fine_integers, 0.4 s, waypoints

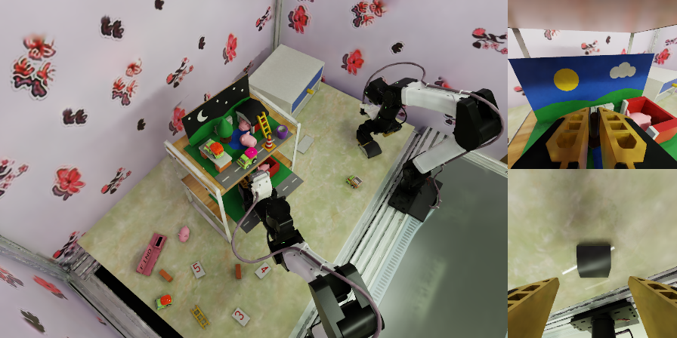R 185 -382 67, 0 0 -100, -49 -87 -1, 89. L 407 93 216, 91 -41 -5, -41 -91 -1, 11. Camera 119 448 1024, 31 -42 -86, -81 -59 0
18469,-38245,6660,-30331,8005,-34,8904,40741,9344,21637,20422,-4487,19415,1080

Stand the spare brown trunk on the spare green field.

18468,-38245,6660,-30328,8007,-10,9010,41042,9238,20610,20672,-4588,19208,55
